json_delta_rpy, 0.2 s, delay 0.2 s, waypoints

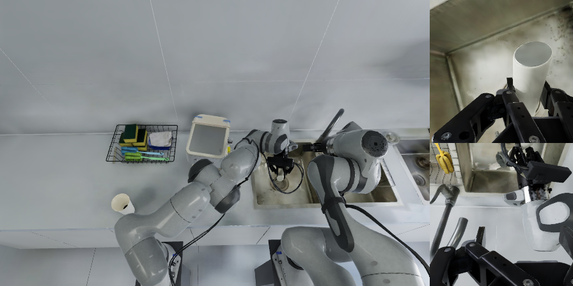R 349 -364 395, 50 0 -87, -2 100 -1, 88. L 404 -319 11, -43 -15 -89, 28 92 -29, 32. Camera -135 48 1194, 54 0 -84, -2 -100 -1

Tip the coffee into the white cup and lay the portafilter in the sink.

{"left": {"position": {"x": -1.8, "y": -20.2, "z": -50.4}, "rotation": {"roll": -3.0, "pitch": -8.7, "yaw": -1.2}, "grip": 0.00}}
